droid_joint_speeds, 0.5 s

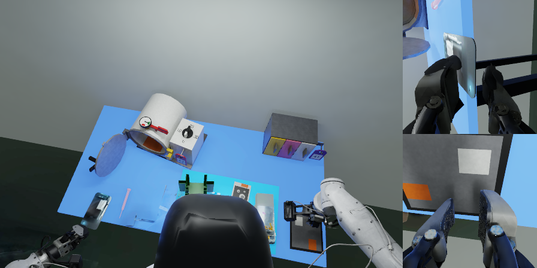R joints -16 -10 4 -102 -31 -57 64, 317 -417 58, -9 1 -100, 99 -9 -9, 24. L joints 123 -23 -77 -68 108 39 53, 233 467 14, 69 -61 -38, -41 11 -91, 20. Camera 64 4 1167, 48 2 -87, 5 -100 1

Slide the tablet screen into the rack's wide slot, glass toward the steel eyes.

[0.39, 0.00, -0.44, 0.03, -0.03, 0.00, -0.11, 0.80, 0.00, 0.00, 0.00, 0.00, 0.00, 0.00, 0.00, 0.83]
